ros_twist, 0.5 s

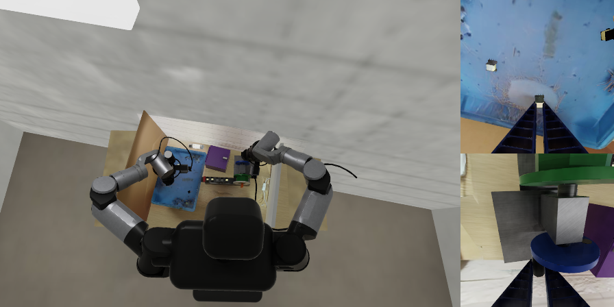R 433 -112 90, 0 17 -99, 2 99 17, 17. L 332 307 51, 0 0 -100, -98 -18 0, 10. Camera 66 -12 1362, 30 0 -95, 2 -100 1

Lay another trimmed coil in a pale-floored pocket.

right_twist: {linear: {x: 0.000, y: 0.000, z: 0.000}, angular: {x: 0.00, y: 0.00, z: 0.00}}
right_gripper: {position: 0.000}
left_twist: {linear: {x: -0.005, y: -0.101, z: 0.033}, angular: {x: -0.01, y: 0.01, z: 0.54}}
left_gripper: {position: 0.000}
